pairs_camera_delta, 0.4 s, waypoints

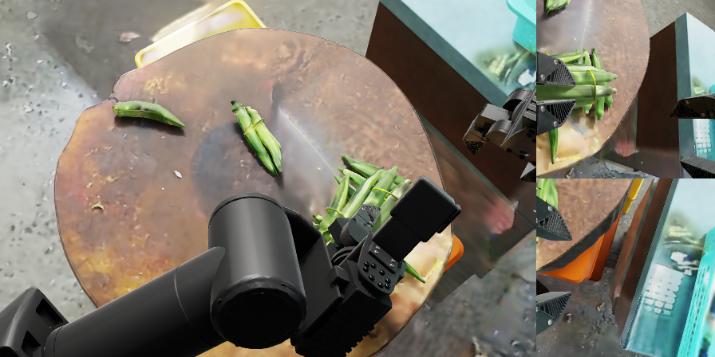R 296 -24 757, 13 19 97, 84 49 -21, 60. L 137 55 760, 31 -25 92, 75 65 -7, 18. Camera 957, 0 -40 -92

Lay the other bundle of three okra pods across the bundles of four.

R: position x=+0 y=+0 z=+0 grip=+1 | L: position x=+9 y=+11 z=+20 rotation rx=+0.1 ry=-1.0 rz=-0.7 grip=-7
